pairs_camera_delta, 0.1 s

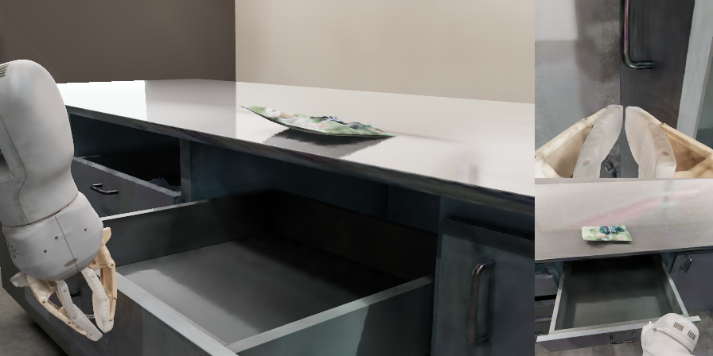R -190 166 697, 27 88 40, 74 -45 49, 0. Camera 138, 0 -98 -21

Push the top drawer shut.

position x=+28 y=-6 z=+23 rotation rx=+2.0 ry=+0.5 rz=-2.3
